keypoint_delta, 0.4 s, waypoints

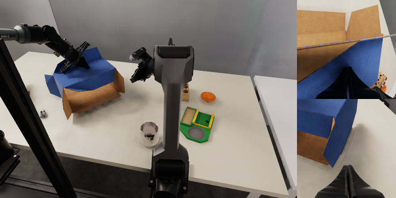R -57 510 765, -62 67 42, 57 1 82, 0. L -271 473 791, 45 81 37, 64 -58 50, 0. Camera 630, 1 64 77, 100 -1 0

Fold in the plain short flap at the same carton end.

R483517507499498503499498503 L500509499497504494496503493
